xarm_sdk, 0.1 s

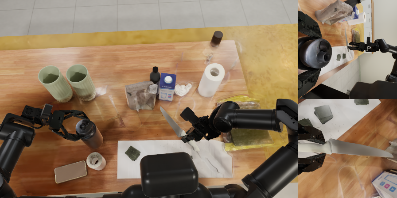R 334 -162 66, 14 27 -95, 72 -69 -9, 28. L 347 306 235, -15 -88 -44, -99 17 0, 74. Camera 8 52 1235, 43 -3 -90, -6 -100 0
right.set_servo_cartesian([334.5, -162.4, 66.1, -174.8, -17.0, 44.9])
right.set_gripper_position(248)
left.set_servo_cartesian([346.7, 306.4, 234.8, 179.8, -63.7, -99.4])
left.set_gripper_position(662)

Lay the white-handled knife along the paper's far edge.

right.set_servo_cartesian([338.7, -149.1, 59.3, -176.7, -15.2, 61.9])
right.set_gripper_position(0)
left.set_servo_cartesian([346.7, 306.4, 234.8, 179.5, -63.8, -99.1])
left.set_gripper_position(500)
